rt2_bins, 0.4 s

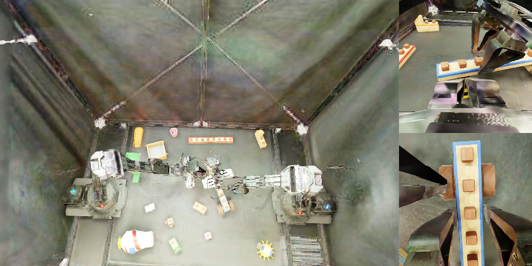R 111 -72 64, 38 12 -92, 38 -93 4, 31. L 131 -24 63, 11 -87 -47, -99 -13 1, 0. Camera -219 11 1244, 44 0 -90, 3 -100 2

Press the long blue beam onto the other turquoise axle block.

0 130 128 128 128 128 128 255 128 128 128 128 128 128 255
